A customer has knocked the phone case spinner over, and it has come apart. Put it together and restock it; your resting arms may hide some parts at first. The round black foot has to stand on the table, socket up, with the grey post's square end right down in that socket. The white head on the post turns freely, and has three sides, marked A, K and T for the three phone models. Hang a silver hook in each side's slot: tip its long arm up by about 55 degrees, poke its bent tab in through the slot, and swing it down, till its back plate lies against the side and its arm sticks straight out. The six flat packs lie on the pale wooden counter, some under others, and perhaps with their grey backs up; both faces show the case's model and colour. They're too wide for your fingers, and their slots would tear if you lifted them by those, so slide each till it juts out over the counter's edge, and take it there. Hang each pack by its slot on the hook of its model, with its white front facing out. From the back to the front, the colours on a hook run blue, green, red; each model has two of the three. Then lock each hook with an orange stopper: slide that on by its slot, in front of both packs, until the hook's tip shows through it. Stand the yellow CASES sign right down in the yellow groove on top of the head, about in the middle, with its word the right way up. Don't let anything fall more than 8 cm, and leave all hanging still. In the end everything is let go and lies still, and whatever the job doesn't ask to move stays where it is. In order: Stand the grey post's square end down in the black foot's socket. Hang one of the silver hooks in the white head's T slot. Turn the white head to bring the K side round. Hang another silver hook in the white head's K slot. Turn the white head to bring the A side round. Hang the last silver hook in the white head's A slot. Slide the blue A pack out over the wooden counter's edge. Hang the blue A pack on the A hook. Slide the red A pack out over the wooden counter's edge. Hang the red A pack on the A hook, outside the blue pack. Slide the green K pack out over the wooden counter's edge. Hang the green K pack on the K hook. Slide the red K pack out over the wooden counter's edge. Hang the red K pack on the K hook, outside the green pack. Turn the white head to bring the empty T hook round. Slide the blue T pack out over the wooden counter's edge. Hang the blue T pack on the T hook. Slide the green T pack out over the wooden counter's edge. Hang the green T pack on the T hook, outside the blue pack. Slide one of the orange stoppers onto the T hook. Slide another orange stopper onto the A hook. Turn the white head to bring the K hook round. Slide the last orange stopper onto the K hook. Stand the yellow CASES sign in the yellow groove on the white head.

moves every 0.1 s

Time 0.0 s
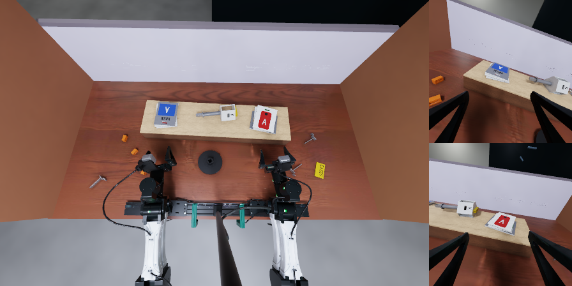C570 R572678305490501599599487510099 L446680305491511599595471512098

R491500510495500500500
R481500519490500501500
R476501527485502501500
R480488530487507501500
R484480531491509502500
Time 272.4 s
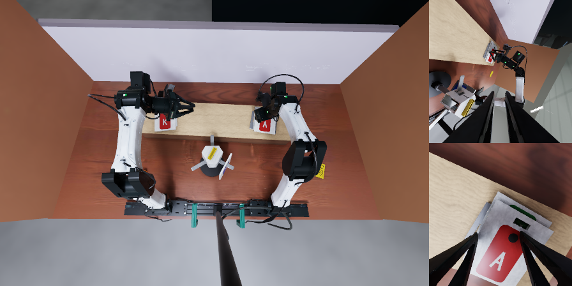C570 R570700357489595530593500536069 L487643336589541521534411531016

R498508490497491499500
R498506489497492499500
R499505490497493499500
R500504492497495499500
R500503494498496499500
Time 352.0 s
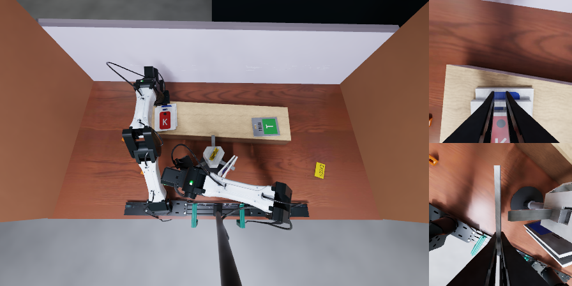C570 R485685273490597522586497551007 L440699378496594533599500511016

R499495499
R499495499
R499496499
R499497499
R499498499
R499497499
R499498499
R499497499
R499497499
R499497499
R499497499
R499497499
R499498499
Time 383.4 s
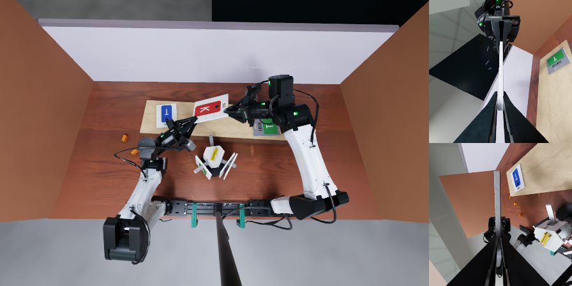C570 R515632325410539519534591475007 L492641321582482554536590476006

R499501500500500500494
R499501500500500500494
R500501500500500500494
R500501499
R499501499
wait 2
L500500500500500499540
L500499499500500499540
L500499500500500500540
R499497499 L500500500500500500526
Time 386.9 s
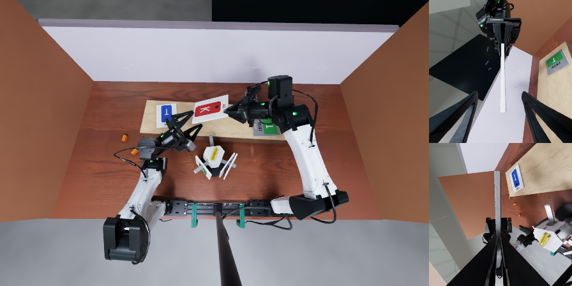C570 R515633325410540520535590474007 L492641321582482554537590475070

R500498499 L485504490
R500498499 L477510487498499500500
R500498499 L475519485494499499500
R500498499 L478526495488497497500
R500498499 L482528505483495495500
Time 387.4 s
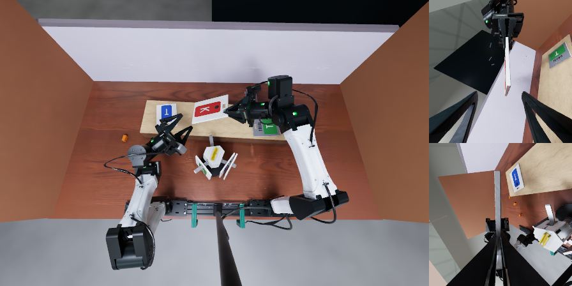C570 R515633325410540519535590475007 L482642319578482560539589477070

L485531515479491494500
L484531521478487493500
L482528525480484492500
L481525527481482492500
L480525530480482492500
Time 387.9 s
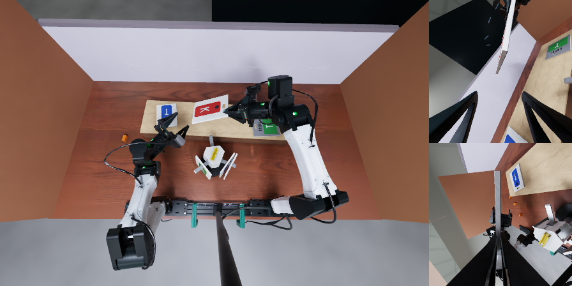C570 R515633325410540519535590475007 L475653327566496575550577460070

L480524532480481492500
L482518531481482492500
L482517531482482492500
L482517531482482492500
L482519531481482492500
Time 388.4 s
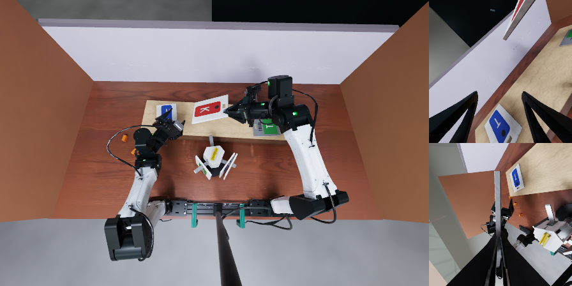C570 R515633325410540519535590475007 L468663338547514587566560454070

R504497498 L482520530481482492500
R508496497 L482519530482481492500
R502501492501498496494 L483519529482481492500
R494505488502496493494 L483519529482482492500
R483512487505494489494 L484517527484483492500
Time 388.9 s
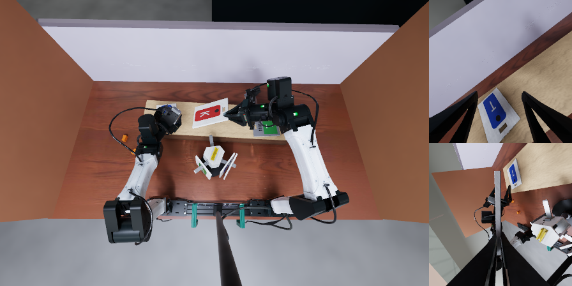C570 R514634321411543515539589475007 L461672350528535589580543458070

R474519487506493486494 L486516524485485493500
R473524489505494485494 L489514520487487494500
R474529491506496484494 L491514520488487494500
R475534492505496482494 L491515521488487494500
R477535492504496482494 L492515520488488494500
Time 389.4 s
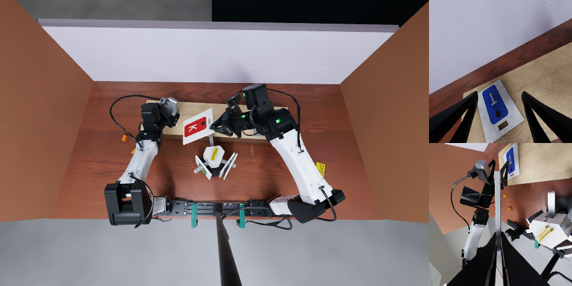C570 R502640311417556507555583489007 L456678357516551584589530465070

R478537491505496481494 L491516520487487494500
R478535490507496481494 L490516521487487493500
R482530490507496483494 L492514520489488494500
R483531489508495483494 L491516520488487494500
R483533487509495482494 L490518521486486494500
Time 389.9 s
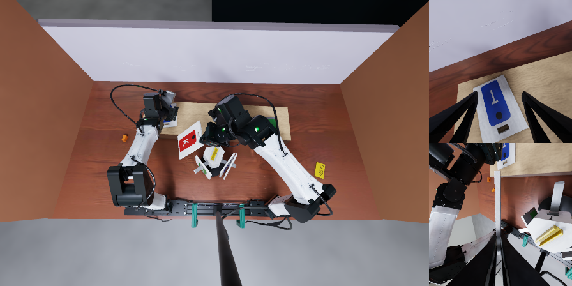C570 R492649301428569503569572503007 L452684364507566575595519474070

R486529490508496484494 L491515519489488494500
R487530487509495483494 L490517520488487494500
R487532485510494482494 L488519521486486494500
R490528489509495484494 L491516520490488495500
R491528488511495484494 L490519520489487495500
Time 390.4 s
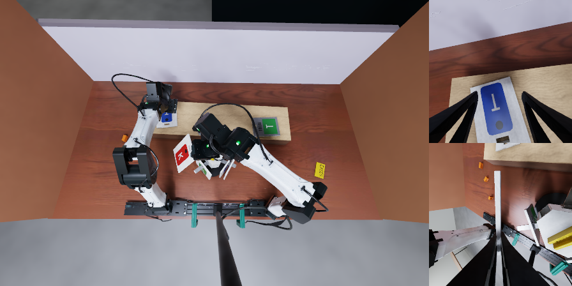C570 R485656290439579502578559520007 L449690372501579562598510485070

R491529486513494482494 L487521521485485494500
R494525490510496485494 L489516519490487495500
R496530491511495484494 L486519520490486495500
R497532491513494482494 L485521519486485494500
R500541485513492478494 L484522524486484494500
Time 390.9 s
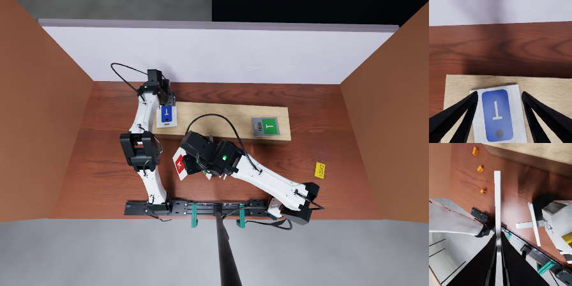C570 R481662280451587505582544538007 L445695379498589545600503500070

R502548485513491475494 L485525522488485495500
R507549489514492475494 L490518514493489497500
R510548491515493476494 L494511508498493498500
R510539497512495480494 L497506503499496499500
R511534500512496482494 L497506502499497499500
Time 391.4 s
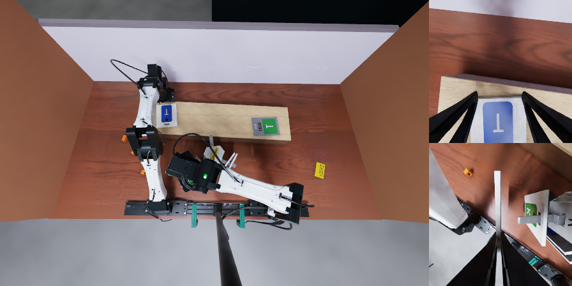C570 R481673272469594511582520554007 L443698383496592538600500509070

R511531502511496483494 L497507502499497499500
R512531499510496483494 L497510500498498499500
R510528501509498485494 L497511500498498499500
R511526504508498487494 L497511500497498499500
R512524505508499488494 L498511499497498499500
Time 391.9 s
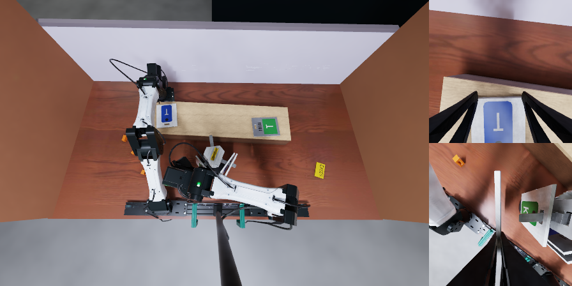C570 R483678269478596517579508561007 L442697383496592538600500509070

R512521506507499489494 L498511500
R512517508505500491494 L498512500
R513515510504501493494 L498512500
R513514510504502493494 L498512500
R513511511503502495494 L498512500
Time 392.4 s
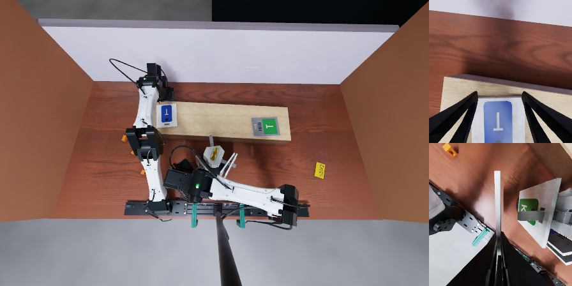C570 R485681269482597517577503563007 L442697383496592538600500510070

R512507512503502496494 L498512500
R511506511503502496494 L498511499
R510503510503502497494 L498508500
R509503509503502498494 L498507500
R509503509503503498494 L498507500
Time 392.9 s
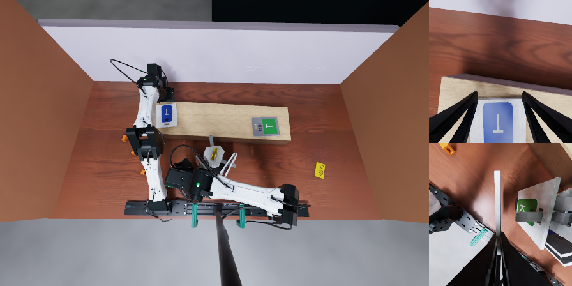C570 R485682269482597517577502564007 L442698383496593537599500510070

R508504508503503497494 L498507500
R508504508503503497494 L498507500
R508504508503503497494 L498508499
R508504508503503497494 L498508500
R508504508503503497494 L499508499
R508505508503503497494 L499508499
R507504508503503497494 L499508499
R505502506503502498494 L499508499
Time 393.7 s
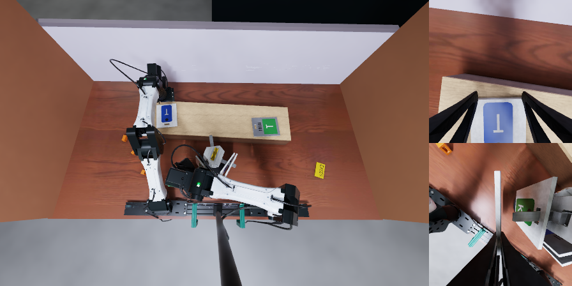C570 R486683270484597518577501564007 L442698383496593537599500510070

R504501505502502499494 L499508499
R504501505502502499494 L499508499
R504501505502502499494 L499507499
R504501505 L499506499
R504501505 L500504500
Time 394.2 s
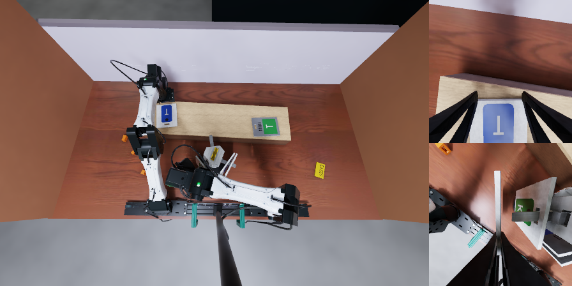C570 R487683270484597519577501563007 L442700383496593536599500511070

R504501504 L500502500
R503501504 L500502500
R503501505
R503501505
R503501504
R503501504
R503500505
R503500505
R504500506
R506500507501502500494
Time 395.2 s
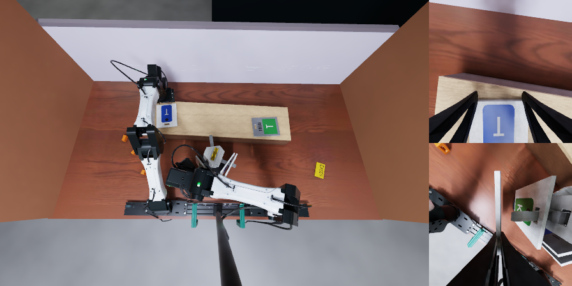C570 R487683270484597519578500563007 L442700383496593536599500511070

R507500508
R507501507500502500494
R505501505
R503502503
R502501502
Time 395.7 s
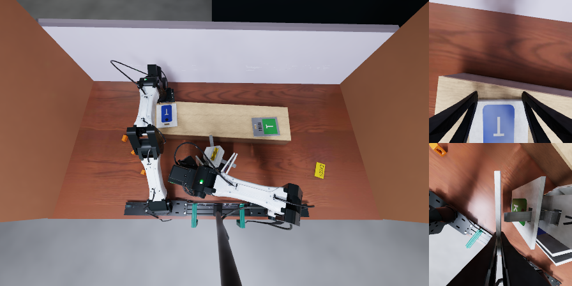C570 R489683272484597519579500562007 L442700383496593536599500511070

R502501501
R502501501
R502501501
R502501501
R501502501
R501502501
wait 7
R502500500
R503500500501499500494
R504500501501498500494
R505500502501497500494
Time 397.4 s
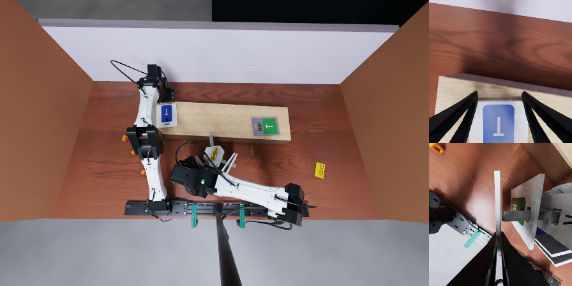C570 R490683272484597519578500562007 L442700383496593536599500511070

R506500504
R506500504
R505500504
R504500503
R503500502
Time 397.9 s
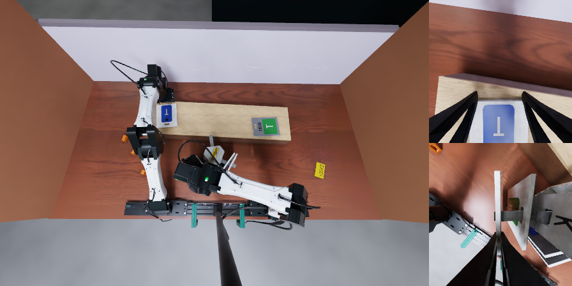C570 R492684274484597519577500563007 L442700383496593536599500511070

hold
hold
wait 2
R502500502
R505500504
R504500504
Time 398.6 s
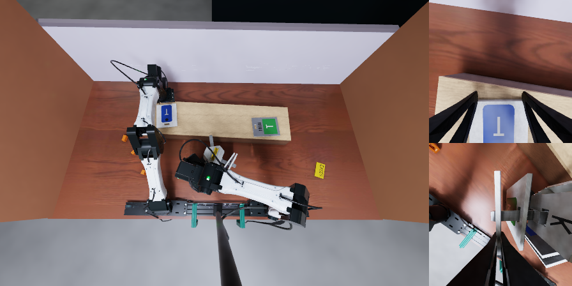C570 R493684275484597519577500564007 L442700383496593536599500511070

R505500504
R505501504
R506501504
R504502504
R503503503
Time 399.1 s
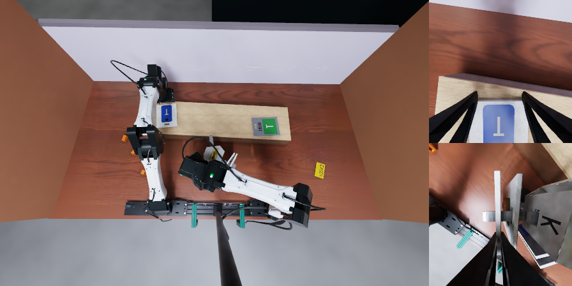C570 R495684277484597520577500563007 L442700383496593536599500511070

R502503501
hold
hold
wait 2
R501500500500500500514
R502500501500500499510
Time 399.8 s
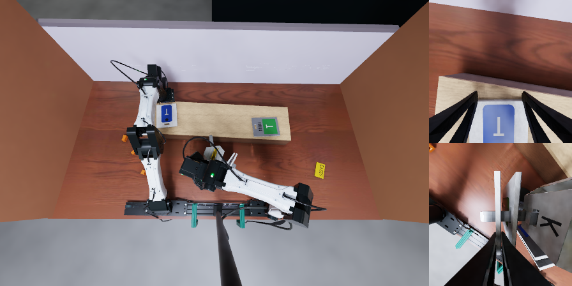C570 R496684277484597519577500564013 L442700383496593536599500511070

R502500501500500499506
hold
hold
hold
hold
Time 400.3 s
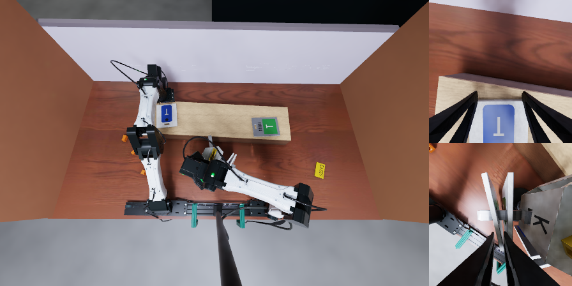C570 R496684277484597519577500564016 L442700383496593536599500511070

hold
R501495499
R501491498
R499483497
R496475498501500503500
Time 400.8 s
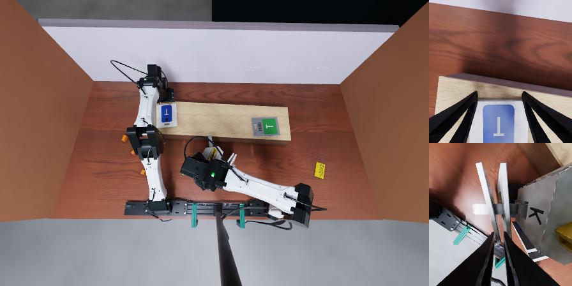C570 R499683276488598518577498564016 L442700383496593536599500511070

R495471499501502505500
R496469501501504506500
R497466505499510509500
R499462509498515511500
R501462513497520513500
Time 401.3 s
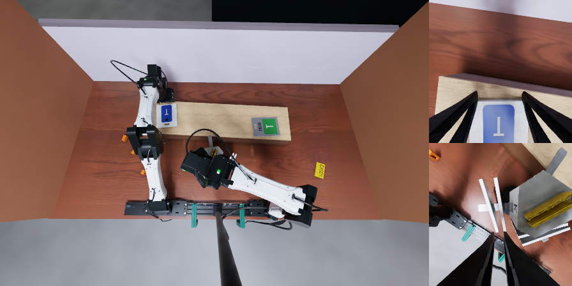C570 R500672278485597518582502557016 L442700383496593536599500511070

R502463515496522514500
R504470517495524513500
R505475519495525512500
R505482519494526510500
R505485519494526510500
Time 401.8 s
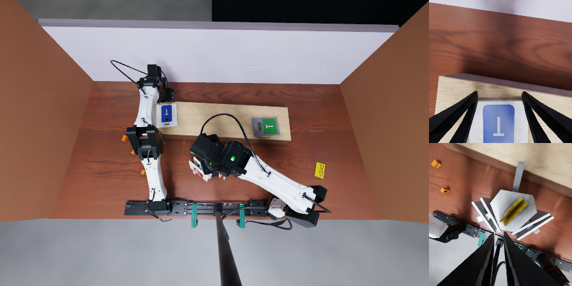C570 R504664286479596519595515529016 L442700383496593536599500511070

R504489517493526509500
R503493515493526508500
R502496513492526507500
R501499512492525506500
R498500509494519504500
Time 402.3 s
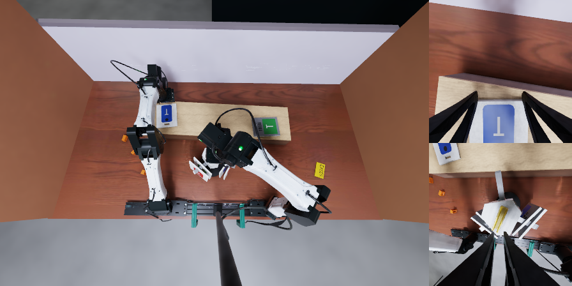C570 R507662292478596519597523497016 L442700383496593536599500511070

R497501508494516503500
R497503508494516503500
R498503509494517503500
R497502507495513502500
R497502507495513502500
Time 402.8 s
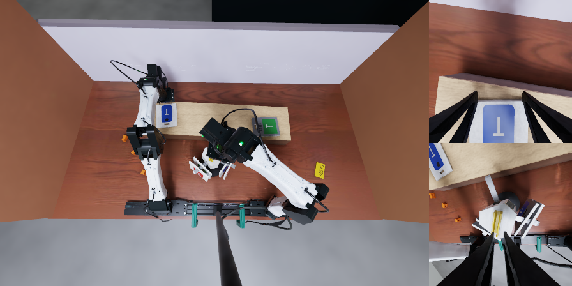C570 R509663294479596517595524479016 L442700383496593536599500511070

R497502509495514503500
R497502507496512502500
R495502505498508502500
R494501503499504501500
R494501503499503501500
